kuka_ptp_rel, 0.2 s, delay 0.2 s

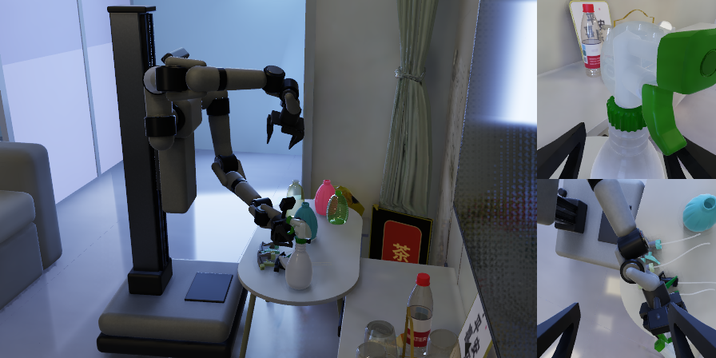R joints -96 63 -75 -103 34 23 -93, 357 -151 411, -32 31 -90, 94 19 -27, 68. L joints -2 -7 -53 -75 1 -2 -2, 434 -291 141, 55 -83 -9, -83 -56 3, 60. Camera 501 -1749 876, -10 93 -34, 99 11 0

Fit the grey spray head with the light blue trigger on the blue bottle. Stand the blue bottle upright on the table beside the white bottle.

R: PTP_REL {A1 0.18, A2 0.16, A3 0.50, A4 -0.25, A5 -0.10, A6 0.07, A7 -0.01}
R: GRIP(69.6)
L: PTP_REL {A1 0.94, A2 8.01, A3 -0.92, A4 -13.89, A5 1.62, A6 6.44, A7 4.04}
L: GRIP(89.6)
